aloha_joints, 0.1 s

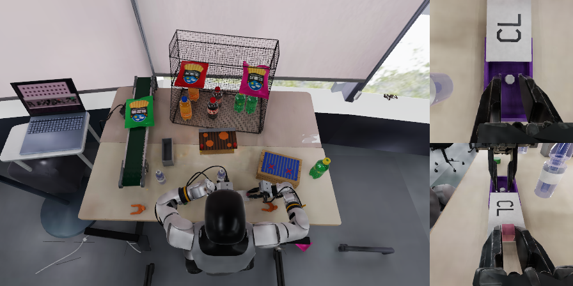R joints -20 -55 31 26 38 -28 80, 223 -137 40, -2 91 -42, 100 3 1, 14. L joints -50 34 -53 -25 -25 70 -36, 218 -23 26, 2 -54 -84, -100 -4 0, 19. Camera -146 44 1126, 51 -2 -86, -1 -100 2
[-0.865, 0.588, -0.923, -0.440, -0.433, 1.224, -0.626, 0.24, -0.350, -0.965, 0.545, 0.448, 0.655, -0.495, 1.402, 0.17]

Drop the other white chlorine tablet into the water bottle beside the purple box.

[-0.861, 0.591, -0.924, -0.438, -0.431, 1.220, -0.627, 0.00, -0.350, -0.965, 0.545, 0.448, 0.655, -0.495, 1.402, 0.00]
